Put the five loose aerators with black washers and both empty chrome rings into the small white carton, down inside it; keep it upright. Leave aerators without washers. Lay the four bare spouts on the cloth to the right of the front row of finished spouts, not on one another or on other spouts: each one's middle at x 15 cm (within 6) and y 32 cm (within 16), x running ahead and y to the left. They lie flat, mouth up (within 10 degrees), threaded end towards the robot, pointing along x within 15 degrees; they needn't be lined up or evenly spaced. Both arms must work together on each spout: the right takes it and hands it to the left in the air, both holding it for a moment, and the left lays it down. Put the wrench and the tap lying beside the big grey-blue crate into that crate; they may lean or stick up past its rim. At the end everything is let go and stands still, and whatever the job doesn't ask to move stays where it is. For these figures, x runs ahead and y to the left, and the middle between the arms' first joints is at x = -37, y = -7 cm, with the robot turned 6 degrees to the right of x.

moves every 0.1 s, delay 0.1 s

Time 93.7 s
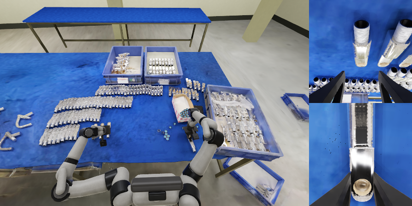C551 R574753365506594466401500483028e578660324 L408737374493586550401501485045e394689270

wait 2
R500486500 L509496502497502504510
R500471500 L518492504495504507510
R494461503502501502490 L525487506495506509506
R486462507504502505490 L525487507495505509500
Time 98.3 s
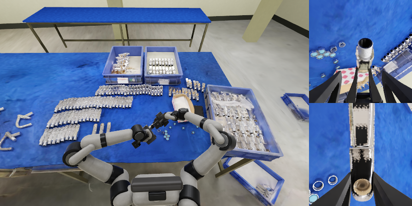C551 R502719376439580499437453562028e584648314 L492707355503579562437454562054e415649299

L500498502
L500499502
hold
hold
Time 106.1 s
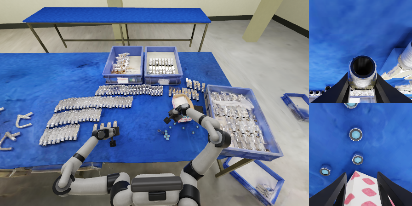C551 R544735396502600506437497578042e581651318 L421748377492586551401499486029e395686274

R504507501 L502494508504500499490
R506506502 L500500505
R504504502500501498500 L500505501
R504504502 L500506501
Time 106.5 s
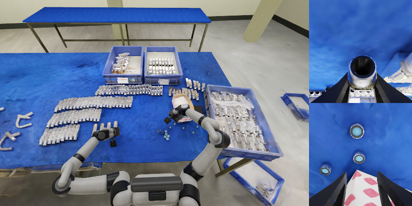C551 R545737397504600505438498579042e582654319 L422749378493584553401500486029e395685274

R504504501500500497500e502507501 L500505501
R503503500e503507500 L500502501
R501502499 L500499503
R503501500 L500498503
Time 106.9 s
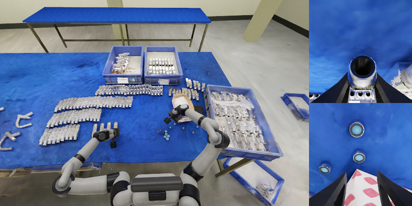C551 R545737397506600505438500579042e582655319 L422751377493585552401501486029e395686274

R502501500 L501498502
R502502500 L501498502
L501498502
L501499501
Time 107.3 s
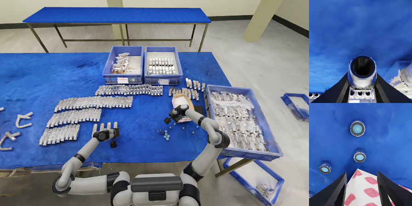C551 R546738397506600505438500579042e582656319 L421751378493585553401501486029e395686274

hold
hold
R501509501 L500499500501499500518
R502518501 L500499500501499500518
R502524501 L500489497500500500517
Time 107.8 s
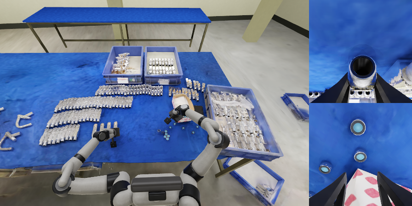C551 R547740398507600505439500579042e582657320 L422750378493584554401501485043e395686274

R502523501 L500481494
R503517501 L501480494
R503514501 L501485494
R501512501 L501489493
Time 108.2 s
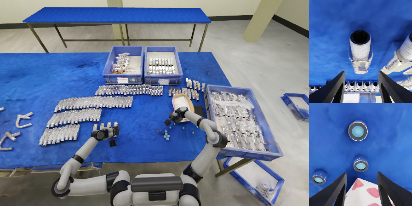C551 R547747398507600505438500579042e581660321 L421743377492584554401500485045e395687272

R502511500 L501490494
R501510500 L501491495
R501508501 L501494494
R501508501 L501495495
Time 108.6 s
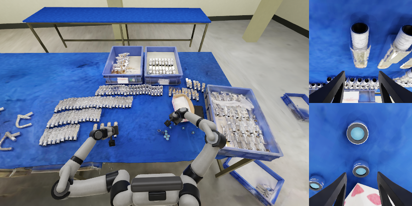C551 R547750398507600505439500579042e581662322 L421739376492584554401501485045e395687271

R501507500 L501497496
R502508500 L501496496
R501508500 L501495495
R501507500 L501496496
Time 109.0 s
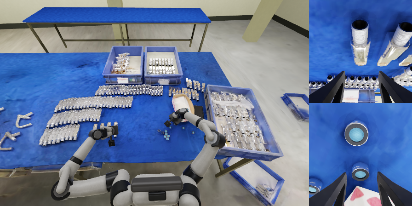C551 R548751399507600505439500579042e581663323 L421737376492584554401501485045e395688270

R501505499 L501500496
R501502500 L501502496
L501502497
L501502497
L501502497
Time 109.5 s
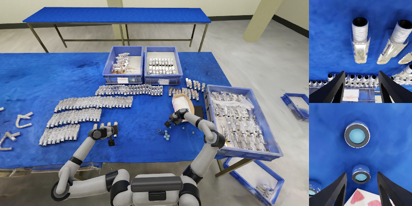C551 R548753399507600505439500579042e581663323 L422736375492584554401501485045e395688270

L501502498
L501501498
hold
hold
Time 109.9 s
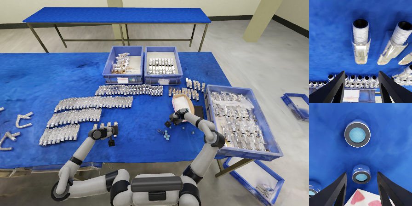C551 R548753399507600505439500579042e581663323 L422736375493584554401501485045e395688270

hold
hold
R500501500500500500460
R500501500500500500460
R500500500500500500471
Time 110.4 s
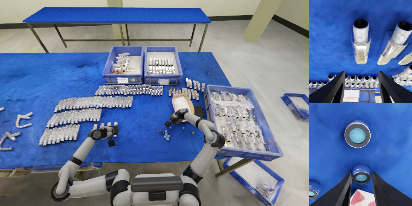C551 R548753399507600505439500579023e581663323 L422736375492584554401501485045e395688270

R500500500500500500478
R500500500500500500478
R500500500500500500478
R499486499
R498472499
R497454499504501503490
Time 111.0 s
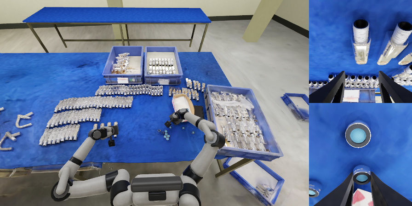C551 R548750398508600505438501579023e582661321 L422736375493584554401501485045e395688270

R496444500507503506490
R499443507511504507490
R504445515514505506490
R510465524513505503490
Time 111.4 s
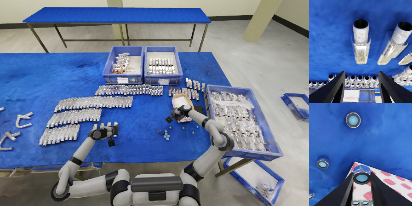C551 R548730400499599517442486580023e586655316 L422736375493584554401501485045e395688270

R513483532511504500490
R515494533509503499490
R514501530508502498490
R514503531508502498490
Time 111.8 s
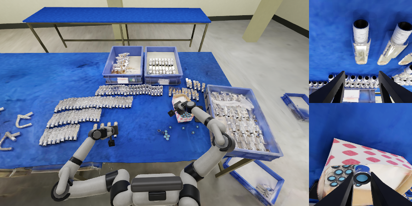C551 R554724414500595532446473580023e586656316 L422736375493584554401501485045e395688270

R515504531507503498490
R515509530507503498490
R514512530507502498490
R513515526506501498490
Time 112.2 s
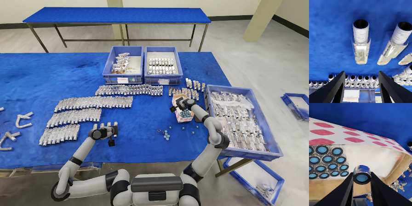C551 R559725427503590543449465578023e582659321 L422736375493584554401501485045e395688270

R508511515503501498490
R502515506
R500516503501500500490
R502518502
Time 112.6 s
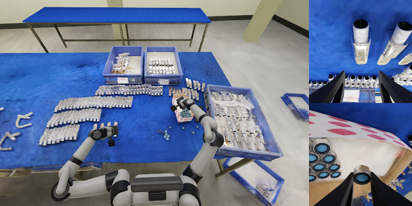C551 R561730431504589546449463577023e579664324 L422736375493584554401501485045e395688270

R503517501
R502512502
R501508502
R502508502
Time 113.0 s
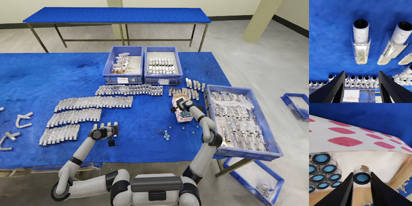C551 R561735432504589546449463577023e578666325 L422736375493584554401501485045e395688270

R503508502
R502509501e496500503
R501509500501500499490e496499503
R499504500
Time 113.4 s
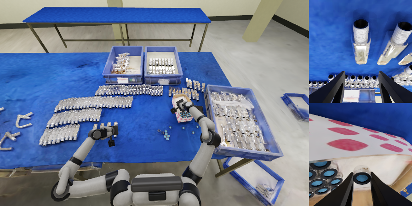C551 R563739432506589546449463577023e577667326 L422736375493584554401501485045e395688270

R497498501
R499496502
R499497501
R499498501
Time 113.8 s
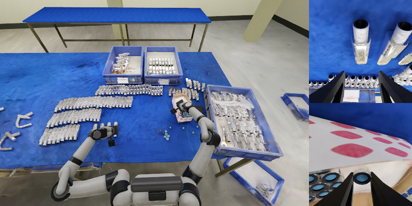C551 R562739432505589546448463577023e577667326 L422736375493584554401501485045e395688270

R499498501
R499498501
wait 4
R499500500500501501521
R499500500500500501521
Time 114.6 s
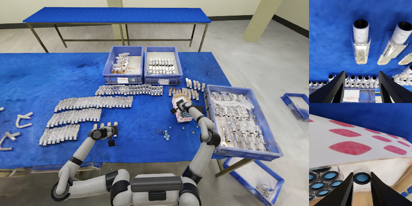C551 R563739432506588547449462577024e577667326 L422736375493584554401501485045e395688270

R499501500500500500519
hold
hold
hold
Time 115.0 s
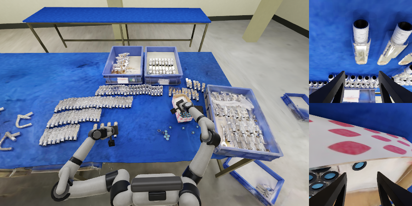C551 R563739432506588547449462577041e577666326 L422736375493584554401501485045e395688270

hold
R499485499
R499470498
R491460486496499500500
R485460473493499500500
R479477467491498500500
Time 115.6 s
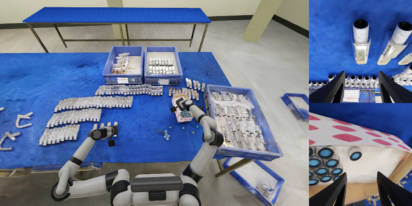C551 R558728426505591542447467578041e579660323 L422736375493584554401501485045e395688270

R482490468492498500500
R485498468491499500500e511494488
R492499479494500500500e509500492
R492499481495500500500
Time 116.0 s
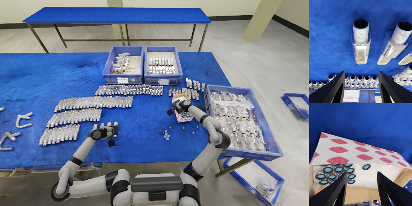C551 R551725416504594533444475579041e582654318 L422736375493584554401501485045e395688270

R490502473492500499500
R483501467491498499500
R489496481495499500500
R491502483495499500500
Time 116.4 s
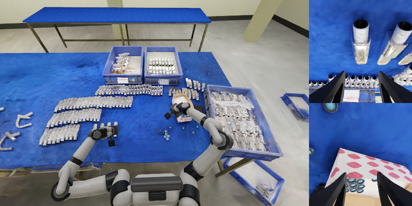C551 R545726405505597524441484579041e584652316 L422736375493584554401501485045e395688270

R489511476492499499500e504505498
R484514471490498499500e504506499
R490510481494500500500
R496513486495501500500
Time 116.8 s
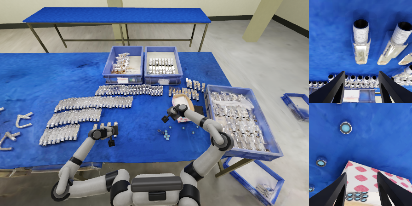C551 R541729396506599516440491579041e585653316 L422736375493584554401501485045e395688270

R496514487495500500500
R495514487494499500500
R496512488495500500500
R496510490496500500500
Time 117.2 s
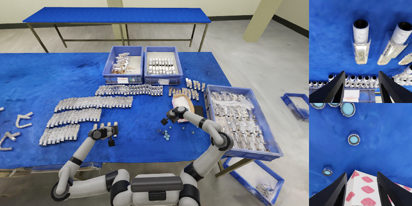C551 R539733393506599511439495579041e585654316 L422736375493584554401501485045e395688270

R496509492497500500500
R498508493497500499500
R497507493497500499500
R497507493497500500500
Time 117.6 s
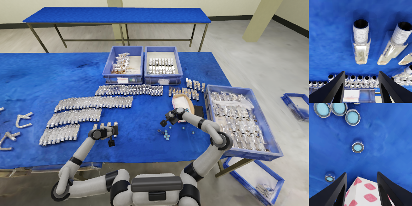C551 R538735391506599509439497579041e584654316 L422736375493584554401501485045e395688270

R498507493497500500500
R499506494
R500504496
R501502498
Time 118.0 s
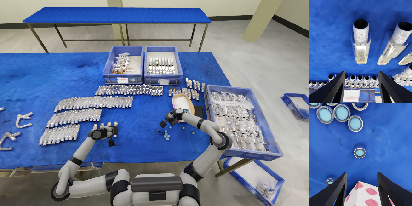C551 R537737389506600507438498578041e584654317 L422736375493584554401501485045e395688270

R501502498
R501502498
R501502498
hold
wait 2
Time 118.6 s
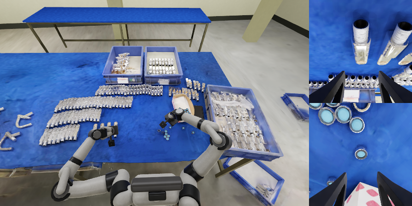C551 R537738389506600506438499579041e584655317 L422736375493584554401501485045e395688270

hold
R500512500
R500522501
R500524501
R502519503
R504515505
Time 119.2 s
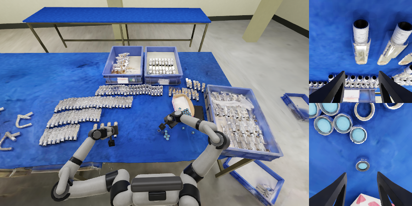C551 R536745388506600504438500579041e583658319 L422736375493584554401501485045e395688270

R504514504
R504512503
R503509504
R504508504
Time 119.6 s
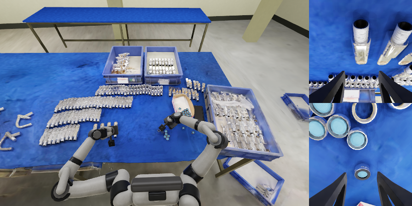C551 R536749388506600504438500579041e582660320 L422736375493584554401501485045e395688270

R504507504
R504507503
R503507504
R503506504
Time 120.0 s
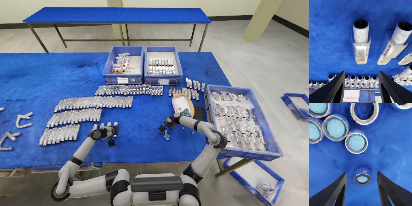C551 R536752388506600504438500579041e582661321 L422736375493584554401501485045e395688270

R504503504
R504501503e497496501
R504500504e497496501
R503499503
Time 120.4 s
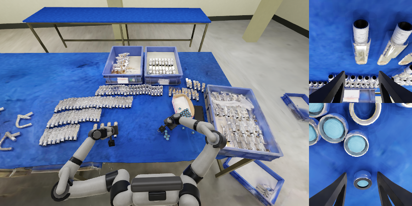C551 R537754388506600504439500579041e581661321 L422736375493584554401501485045e395688270

R501499502
R501499502
R501499502
hold
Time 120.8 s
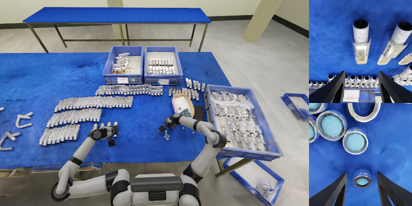C551 R537753389506600505439500579041e581661321 L422736375493584554401501485045e395688270

hold
hold
R500500500499500500460
R500500500499500500460
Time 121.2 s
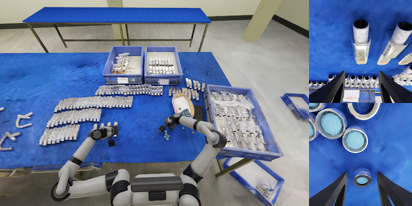C551 R537753389506600505438500579028e581661321 L422736375493584554401501485045e395688270

R500500500500500500472
R500500499500500500478
R500500499500500500478
R500501499500500500478
R499485498
R498470498
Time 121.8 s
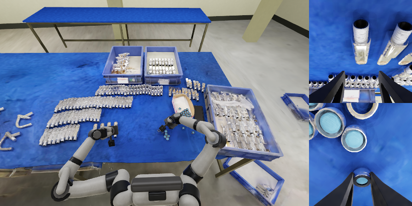C551 R537752388507600505438500578022e582659320 L422736375493584554401501485045e395688270

R497450500503502506490
R495439501506502511490
R503442510510503512490
R513448521512504511490
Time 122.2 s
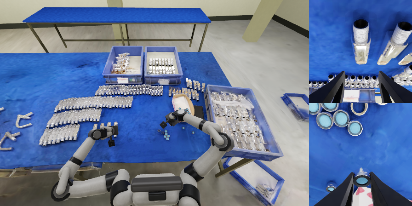C551 R537732390497599511441489580022e587655314 L422736375493584554401501485045e395688270

R519471526511503505490
R522488531509503500490
R524499530507502498490
R515502519504501499490
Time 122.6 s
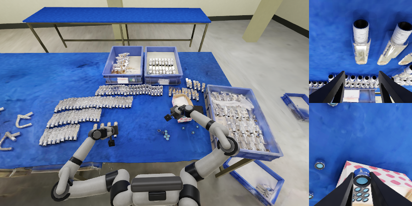C551 R545724401493597524445476580022e590655311 L422736375493584554401501485045e395688270

R516504519504501498490
R519502525506501497490
R525502531507503497490
R516503519504502498490
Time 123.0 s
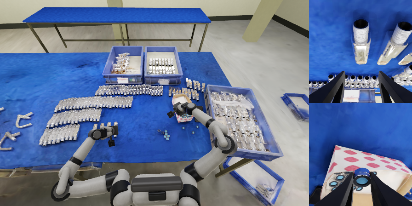C551 R552724411496595532447471580022e589656314 L422736375493584554401501485045e395688270

R515504518504501498490
R519502525506501497490
R526503530507502496490
R516504519504501498490
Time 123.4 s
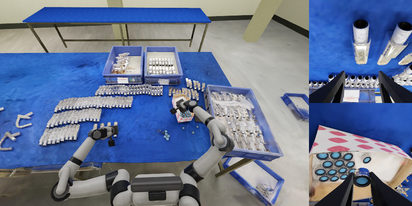C551 R558724419500593538448467579022e587658316 L422736375493584554401501485045e395688270

R514507518504501498490
R519509524506501497490
R523511526506502497490
R514511516503501498490
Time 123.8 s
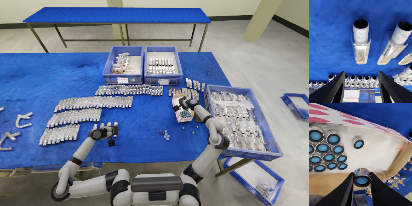C551 R567725430504589546449462577022e583662321 L422736375493584554401501485045e395688270

R505516508e492505508
R501518505e493505507
R501519503
R499516503501500501490
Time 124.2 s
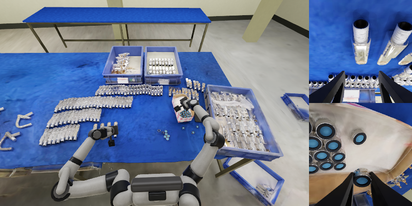C551 R569731432506588547448462577022e580665323 L422736375493584554401501485045e395688270

R501514502
R502512501
R503509502
R502508502
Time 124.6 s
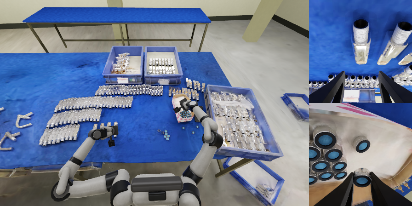C551 R569735433505588547449462577022e580667324 L422736375493584554401501485045e395688270

R502509502
R502510501501500499490
R501507501e497499503
R501504500e497497502
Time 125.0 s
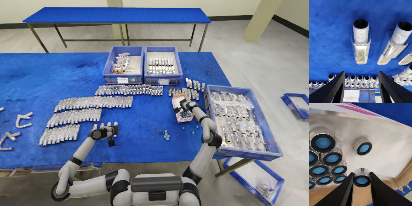C551 R570738433505588548449461577022e579668325 L422736375493584554401501485045e395688270

R499502500
R496497502
R498498502
R498499501
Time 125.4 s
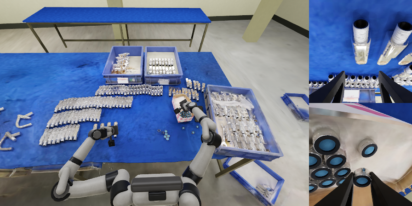C551 R570739433506588548448462577022e578668325 L422736375493584554401501485045e395688270

hold
hold
hold
hold
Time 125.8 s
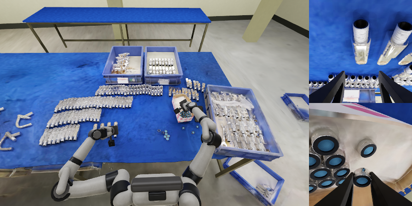C551 R570739433506588548449461577022e578668325 L422736375493584554401501485045e395688270

R500500500500500500521
R500499500500500500521
R500499500500500500519
hold
hold
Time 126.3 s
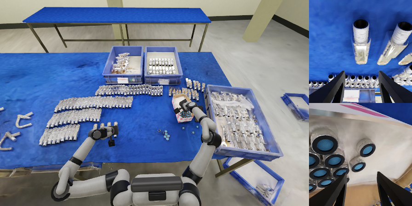C551 R570738433506587548449461577041e578668325 L422736375493584554401501485045e395688270

hold
hold
R500486499
R501472499
R511462486496499500500
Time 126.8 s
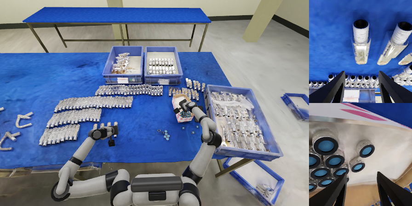C551 R569735433506588547448462577041e580665324 L422736375493584554401501485045e395688270

R518461472492498500500
R523477466491498500500
R525492466492499499500
R524502465491498498500
